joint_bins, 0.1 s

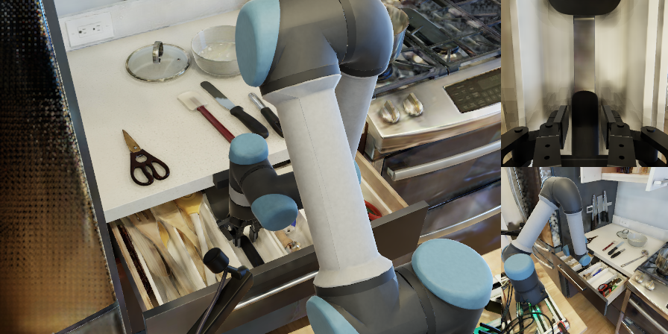R joints -183 -47 129 -176 -90 -2, 471 109 -125, 7 0 -100, -2 -100 0, 30. Camera -374 508 982, 65 -32 -69, -44 -90 0

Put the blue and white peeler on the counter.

128 127 128 129 128 128 120
